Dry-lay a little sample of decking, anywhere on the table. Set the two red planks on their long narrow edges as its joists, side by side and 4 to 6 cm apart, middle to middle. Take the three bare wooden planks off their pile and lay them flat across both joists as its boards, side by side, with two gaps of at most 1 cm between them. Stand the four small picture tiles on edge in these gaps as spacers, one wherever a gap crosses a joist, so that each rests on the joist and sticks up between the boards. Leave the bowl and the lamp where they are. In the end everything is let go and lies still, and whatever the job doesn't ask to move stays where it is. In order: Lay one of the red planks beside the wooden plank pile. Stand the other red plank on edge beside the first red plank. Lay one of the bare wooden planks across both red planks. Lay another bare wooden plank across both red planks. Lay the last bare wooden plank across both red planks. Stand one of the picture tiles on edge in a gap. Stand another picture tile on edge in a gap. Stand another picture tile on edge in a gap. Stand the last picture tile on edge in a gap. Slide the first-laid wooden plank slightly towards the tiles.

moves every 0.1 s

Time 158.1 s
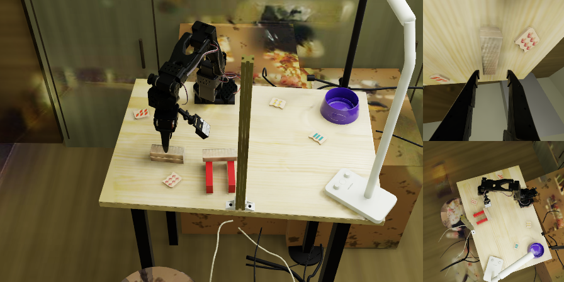C547 R473734463498600498487498401034

R498510502502501499500
R501506501
R501502500
hold
hold
R501503500
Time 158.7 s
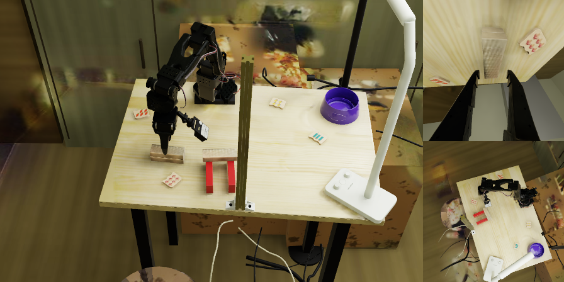C547 R473736463499600500487500401034

R502505500
R502507500
R501508500
R501508500
R501507500
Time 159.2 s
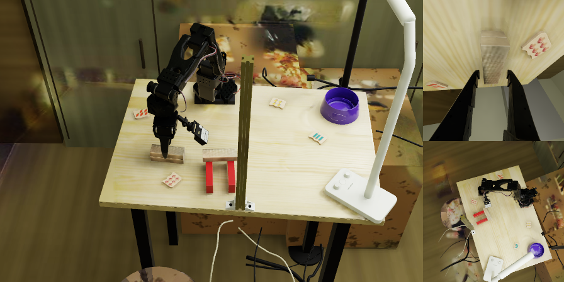C547 R473739463499600500487499401034

R501503498500501500495
R501500495500500500495
R501499496500500500489
R501500498500500500489
R501500498500500500489
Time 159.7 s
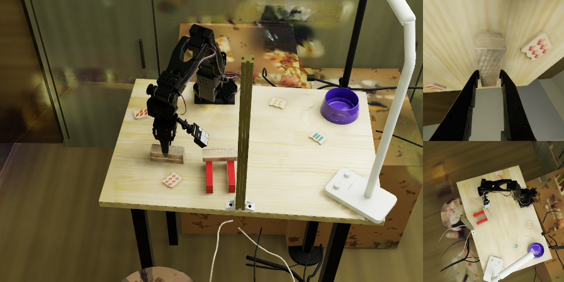C547 R473740462499600500487499401024

R501499498500500500489
R501499499500500500489
R501500499500500500495
R501500499500500500495
R500496499500500500495
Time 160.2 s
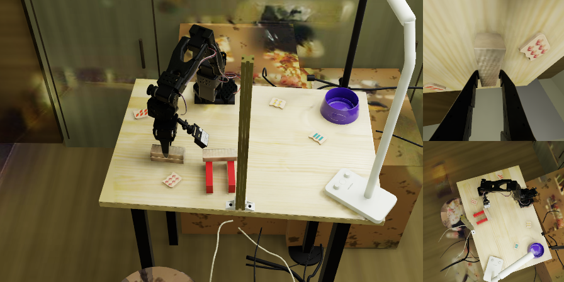C547 R473740462499600499487499401024

R499493498499500501505
R499491499
R499489500
R503481496
R507475492497499501500
